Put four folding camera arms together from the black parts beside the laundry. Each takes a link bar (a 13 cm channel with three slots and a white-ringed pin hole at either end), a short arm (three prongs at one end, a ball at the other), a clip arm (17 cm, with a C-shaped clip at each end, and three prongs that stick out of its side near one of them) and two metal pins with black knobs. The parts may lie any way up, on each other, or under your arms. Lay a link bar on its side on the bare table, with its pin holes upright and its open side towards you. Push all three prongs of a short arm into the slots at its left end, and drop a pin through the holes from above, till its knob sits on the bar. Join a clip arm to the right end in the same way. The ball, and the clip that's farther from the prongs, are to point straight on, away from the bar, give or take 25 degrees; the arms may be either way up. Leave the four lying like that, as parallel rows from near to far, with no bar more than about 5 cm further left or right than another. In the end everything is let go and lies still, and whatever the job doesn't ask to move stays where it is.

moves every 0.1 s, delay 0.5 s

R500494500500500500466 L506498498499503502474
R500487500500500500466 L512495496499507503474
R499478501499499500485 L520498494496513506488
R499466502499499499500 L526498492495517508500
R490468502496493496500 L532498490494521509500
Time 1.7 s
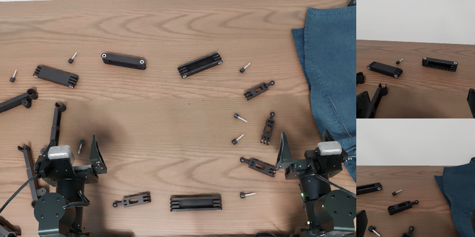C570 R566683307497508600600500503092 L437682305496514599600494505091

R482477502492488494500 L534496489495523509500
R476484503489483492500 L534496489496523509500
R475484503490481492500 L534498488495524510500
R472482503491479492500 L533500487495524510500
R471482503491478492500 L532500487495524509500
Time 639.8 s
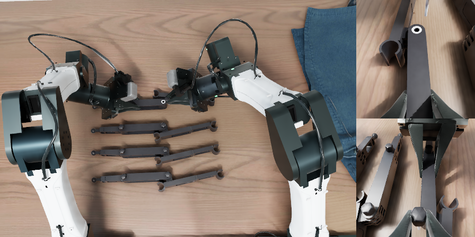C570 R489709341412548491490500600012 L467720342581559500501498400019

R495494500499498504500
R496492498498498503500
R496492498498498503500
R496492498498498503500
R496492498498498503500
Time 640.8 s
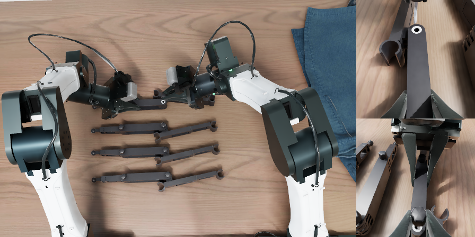C570 R486709343409541492489496599012 L467720342581559500501498400019

hold
hold
hold
R500503500
R500507500499500499500
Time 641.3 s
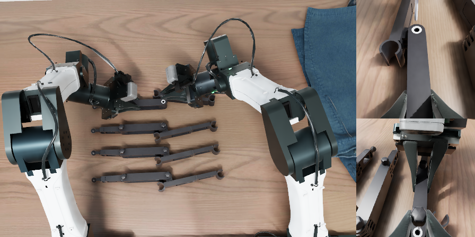C570 R486707343408539490488497599012 L467720342581559500501498400019

R500510500
R499508501
R500504501
hold
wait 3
R500502501
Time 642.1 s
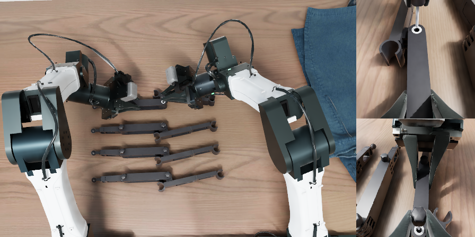C570 R486710343409539489488500599012 L467720342581559500501498400019

R500504501500500499500
R500506501
R500507501
R500508500499500499500
R500508500
R500507501
R500507501499501499500
R500505501
R500503501
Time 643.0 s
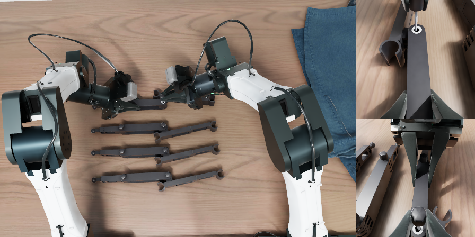C570 R485711343409539489488500599012 L467720342581559500501498400019

R500502501
R500503501
R500503501
R500503500
R501503500
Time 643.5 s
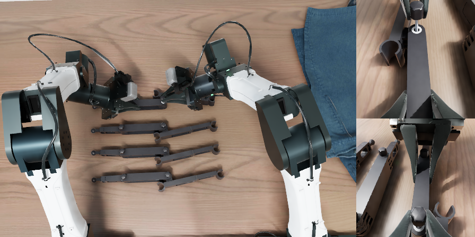C570 R485713343409540488488502599012 L467720342581559500501498400019

R501503500
R501503500
R500502500
R501502500
R501502500
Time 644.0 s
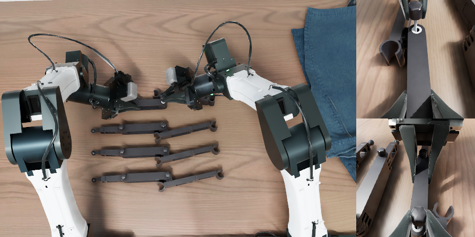C570 R485713344409539488488502599013 L467720342581559500501498400019

R501502500
R500504500
R500506501
R500509501499500499500
R500512501
R500512501
R500511501
R500503501500500499516
R499499501500500499516
R499499501500500499509
R499497500
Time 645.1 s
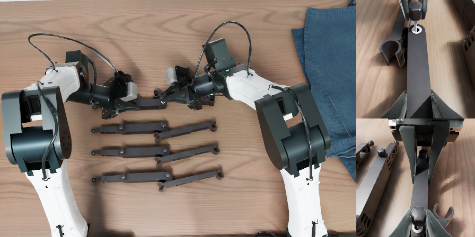C570 R485714344409539488488502599013 L467720342581559500502498400019

R499497500
R499497500
R505496501500500501500
R510495502500502501500
R511495502
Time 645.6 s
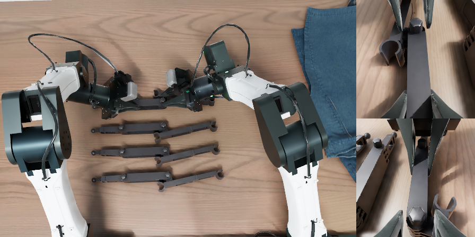C570 R486717344409541489489503599028 L467720342581559500502498400019

R512494501
R514494501500503501500
R514493499
R514493498499503500500
R515492498500503500500
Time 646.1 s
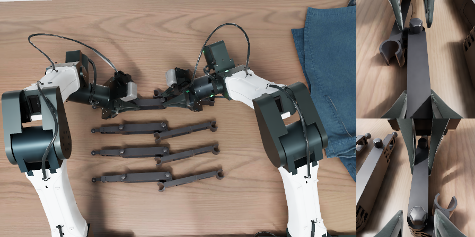C570 R486717344410541488489504599028 L467720342581559500502498400019

R515492498500503500500
R513492498
R510492498
R508492498
R507492497
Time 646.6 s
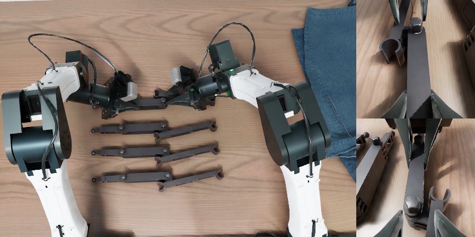C570 R489717345409541490491505599028 L467720342581559500502498400019

R507492497
R505492499
R502492500
R500493500
R499495500
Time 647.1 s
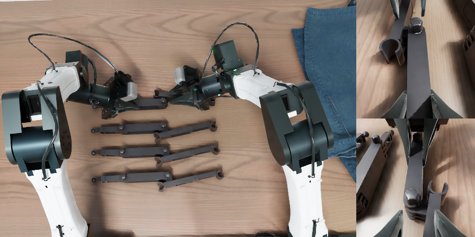C570 R491717345409540491492505600028 L467720342581559500502498400019

R499497500
hold
hold
R501492502501500501500 L500500500500500500534
R502486503502500501500 L500500500500500500534
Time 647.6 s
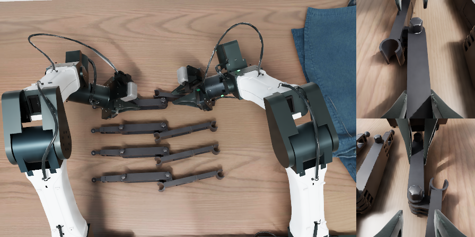C570 R493715345409541492494505600028 L467720342581559500502498400019

R504479504503501501500 L500501500500500501518
R505475505504500501500
R508471503503501501500 L496494502501500501500
R511469502504501501500 L494486504502499501500
R518468495503503501536 L494479506504499501500
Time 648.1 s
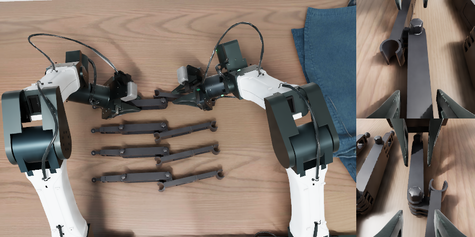C570 R493714345409541492494505600028 L467720342581559500502498400043

R525471487502505500536 L493471509506499502500
R523481485499505499516 L492469510507499502500
R526488486498508497500 L489461511509499502500
R530493486498510495500 L486456508508498502500
R527496489498510495500 L487460508508498502500
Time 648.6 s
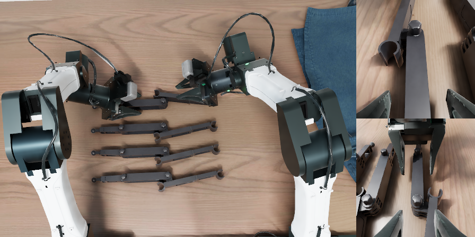C570 R496704344409541495496503600038 L467719342581558499501497400052

R525495492497510495500 L480464499506496503500
R524499490495510495500 L474470488502493503500
R526500489494511495500 L468472480499491504500
R521501493495509496500 L474481481499492504500
R522500492495510496500 L471488482499491505512
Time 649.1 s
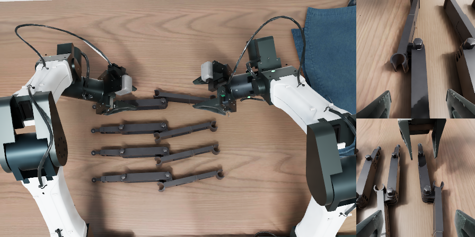C570 R508695338410543504505501600063 L465709343581559502503500400052

R526500490494511496500 L467493480497489506512
R529499489494512495500 L461493479496488507505
R530499490494512495500 L460492478496487507500
R530502489493512495500 L460492478496487507500
R530504489492512495500 L461493477495487507500
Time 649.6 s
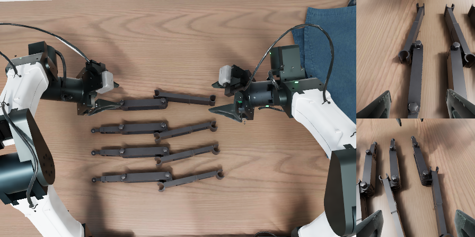C570 R518691333413548514518503598063 L456697339580559511512502401055

R525506490492510496500 L460495477494487506500
R520507490492508496500 L460497476493487506500
R516509490491506497500 L463499476492488505500
R511508494494504497500 L475500481494492505500
R510507496495504498500 L481499482494495505500
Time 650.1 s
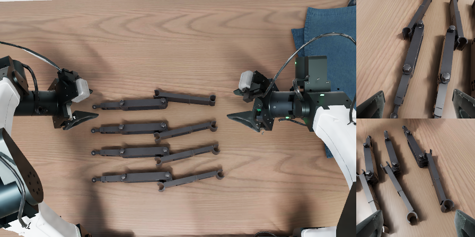C570 R530689327419554524533507594063 L440694332574564522529500404063

R509507495495503498500 L483498481494496504500
R508506494495503498500 L482498482495495504500
R507506496496502498500 L482497485497496505500
R506506497497502498500 L486496487497497505500
R506506498497502498500 L488496489497498504500
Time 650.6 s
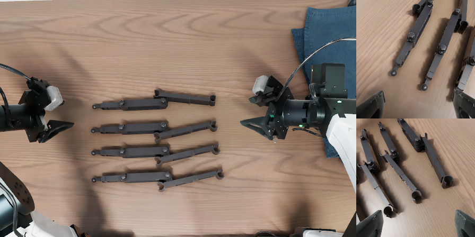C570 R537689323424559526542514590063 L427692325568568529544494411063

R505506497497501499500 L489496490498498504500
R504506497497501499500 L488496491498498505500
R504506498497501499500 L488495492498498505500
R504505497497501499500 L488494492498498505500
R503505498 L490494494500499505500
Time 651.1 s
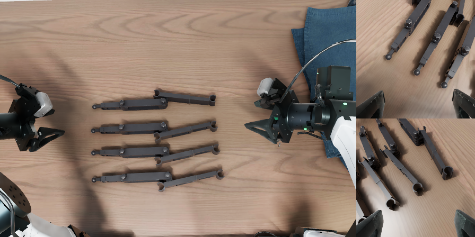C570 R540689321426561527545516588063 L422692319566570528550488414063

R502505499 L492494496501500505500
R501505500 L494495497501500505500
R501505500 L494495498500500504500
R501505500 L495495498500500504500
R501505500 L494495498500500504500
